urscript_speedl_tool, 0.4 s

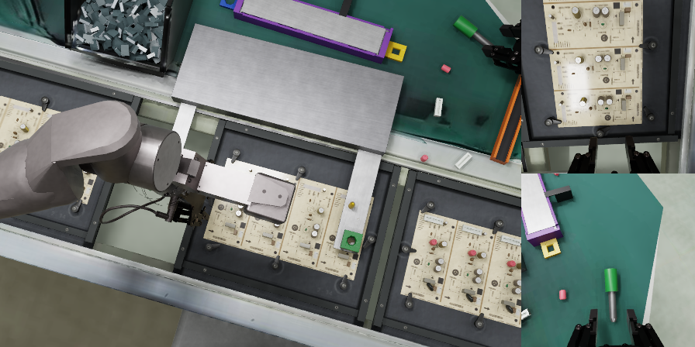R 331 816 376, -48 77 43, 67 -1 74, 34. L -91 815 143, 17 98 -5, -28 0 -96, 33. Camera 854, -2 98 22, 100 2 0

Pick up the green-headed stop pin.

speedl(in_tool([0.003, 0.006, 0.072, 0.08, 0.00, -0.08]), a=5) # right
rq_move(149) # right
speedl(in_tool([-0.013, -0.006, 0.092, 0.00, 0.00, 0.00]), a=5) # left
rq_move(134) # left
